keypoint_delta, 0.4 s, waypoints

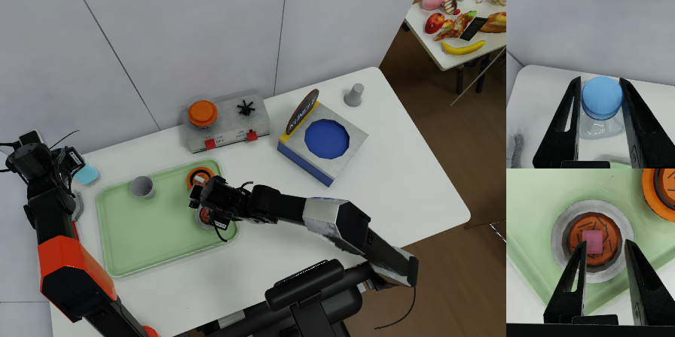R -109 833 206, -54 83 17, 30 0 95, 29. L -503 737 328, -40 56 72, 87 0 48, 30. Camera 903, 0 93 36, 100 0 0

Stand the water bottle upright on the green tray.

R585459549492492540518490538 L567462416481489496532489527
